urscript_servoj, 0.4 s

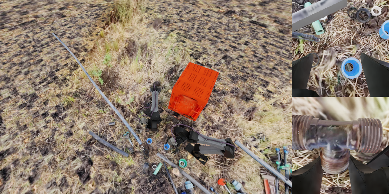R joints 43 63 33 -61 15 94, 109 -181 32, 16 -20 -97, -77 -63 0, 39. L joints -69 52 35 -25 -43 -35, 184 77 143, 83 -25 -49, -27 -96 4, 82. Camera 557 176 1324, -42 -42 -81, -71 70 0
servoj([0.7515, 1.1073, 0.5733, -1.0598, 0.2578, 1.6383]) # right
rq_move(140) # right
servoj([-1.1997, 0.9066, 0.6096, -0.4397, -0.7534, -0.6028]) # left
rq_move(15) # left

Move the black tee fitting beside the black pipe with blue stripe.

servoj([0.7328, 1.0904, 0.5483, -1.0026, 0.2640, 1.6070]) # right
rq_move(255) # right
servoj([-1.3798, 1.0369, 0.4674, -0.1913, -0.9692, -0.6765]) # left
rq_move(18) # left
